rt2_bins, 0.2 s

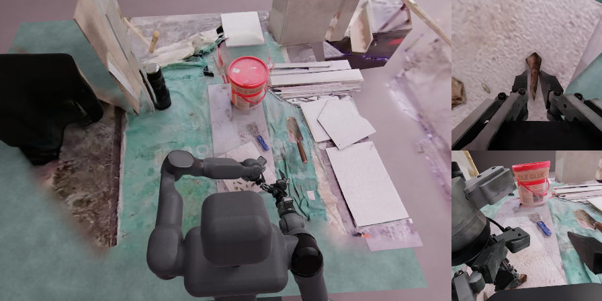R 419 -214 197, 95 14 -28, 15 -99 0, 88. L 437 -153 32, 17 -16 -97, -71 -71 -1, 17. Camera -103 18 1442, 47 -1 -88, -5 -100 -2

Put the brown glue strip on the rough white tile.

0 128 128 128 128 128 128 0 127 130 136 126 127 128 157
